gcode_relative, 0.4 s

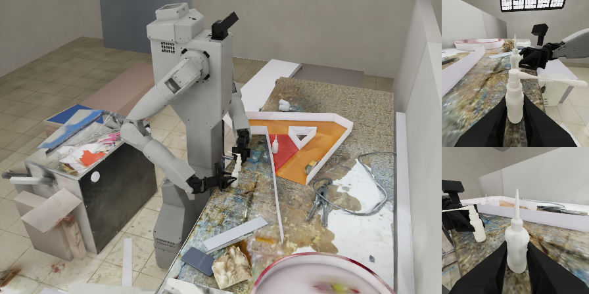R 276 -292 62, 74 67 -3, 67 -74 -2, 30. L 261 -155 52, 16 -98 -15, -99 -17 1, 26. Base. Head 0 54. Camera 741 -1791 1322, -28 78 -56, 94 34 0

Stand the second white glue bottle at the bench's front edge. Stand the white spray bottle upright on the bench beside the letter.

T1 G91 G1 X-17.9 Y9.8 Z-4.8 A-0.5 B-2.0 C-2.0 S0.0
T2 G91 G1 X1.2 Y0.0 Z0.8 A-0.1 B-0.2 C0.1 S0.0
M100 (base) 0.0 0.0 -0.1
